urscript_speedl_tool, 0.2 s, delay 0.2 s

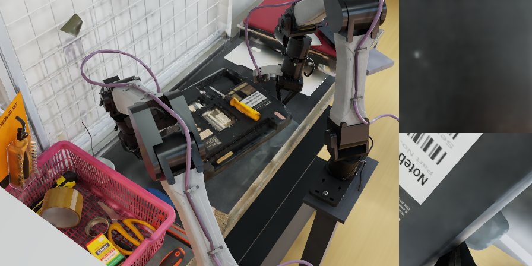R 223 854 908, -16 96 -23, 12 25 96, 0. L -131 861 720, 20 97 14, 65 -2 -76, 0. Camera 875, -1 73 68, 100 1 0

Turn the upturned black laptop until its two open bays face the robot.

speedl(in_tool([-0.063, -0.086, 0.011, -0.15, 0.13, -0.05]), a=5) # right
rq_move(255) # right
speedl(in_tool([0.016, -0.019, 0.010, -0.08, 0.00, -0.02]), a=5) # left
rq_move(255) # left
